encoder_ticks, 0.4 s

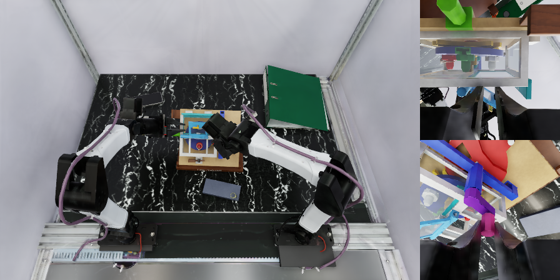R joints 52 94 80 -53 25 98, 271 -17 173, 56 2 -83, -64 -63 -45, 16. L joints -7 89 56 -20 43 -95, 345 125 181, 37 -73 -58, 82 -3 57, 16. Camera -178 10 968, 51 1 -86, 0 -100 -1
2645,3122,2958,1449,2337,3166,16,1973,3059,2689,1822,2534,970,16

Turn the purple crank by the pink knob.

2661,3118,2946,1437,2364,3260,12,1973,3059,2689,1822,2534,970,16
